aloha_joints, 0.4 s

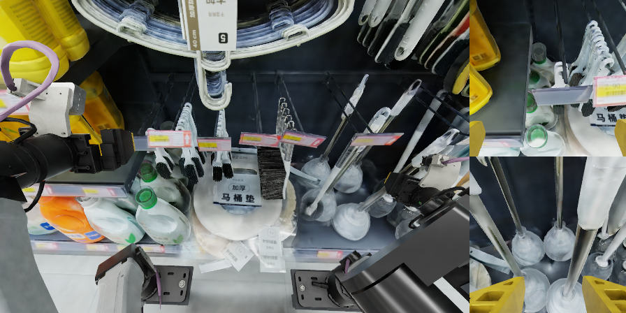R joints -59 62 24 0 -39 -23, 235 -426 416, 85 -22 -48, -27 -96 -4, 43. L joints 40 40 65 -65 33 24, 193 274 598, 84 -2 -55, -1 -100 1, 94. Camera -58 6 862, 63 3 -77, 3 -100 -1
[0.698, 0.699, 1.132, -1.142, 0.579, 0.426, 1.00, -1.036, 1.086, 0.426, 0.002, -0.674, -0.405, 0.45]

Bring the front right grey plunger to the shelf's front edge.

[0.698, 0.699, 1.132, -1.142, 0.579, 0.426, 1.00, -1.071, 1.386, 0.262, 0.703, -0.748, -0.283, 0.45]
